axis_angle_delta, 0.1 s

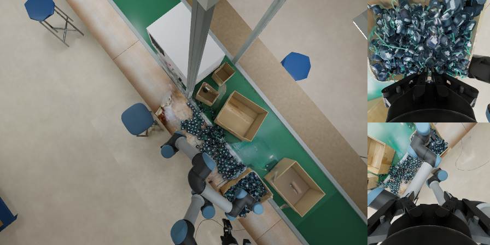R 93 -183 680, 0 0 -100, -66 -75 0, 85. L 335 -355 186, 0 0 -100, -100 -3 0, 10. Camera 222 382 1510, 3 4 -100, 82 -57 0

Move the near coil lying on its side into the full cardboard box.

left gripper: 0.3
